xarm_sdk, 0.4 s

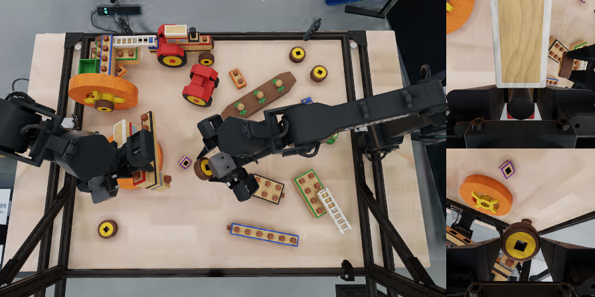R -95 14 205, -22 69 -69, -85 -48 -21, 52. L -107 148 250, -15 -51 -84, 29 -84 46, 31. Camera -172 -22 805, 20 0 -98, -1 -100 0
right.set_servo_cartesian([-95.0, 13.9, 205.4, -163.5, 43.6, -49.1])
right.set_gripper_position(550)
left.set_servo_cartesian([-107.3, 148.4, 250.3, 151.6, 16.1, 10.6])
left.set_gripper_position(333)

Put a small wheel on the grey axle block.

right.set_servo_cartesian([-108.8, 63.2, 234.3, -168.2, 60.8, -57.4])
right.set_gripper_position(116)
left.set_gripper_position(0)
